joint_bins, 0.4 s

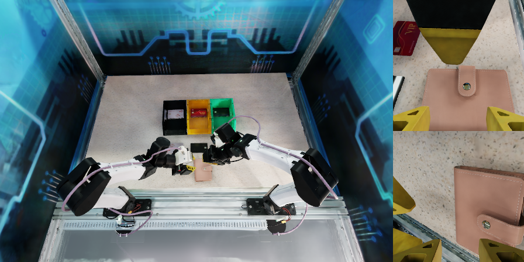R joints 42 81 44 -26 -28 46, 181 -38 80, -2 62 -79, 4 -79 -62, 25. L joints -41 77 20 20 37 25, 171 25 78, 9 -87 -48, -100 -9 -2, 39. Camera -166 0 942, 50 1 -86, 0 -100 -1

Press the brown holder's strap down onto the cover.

116 118 128 110 125 116 70 139 112 129 101 138 138 110
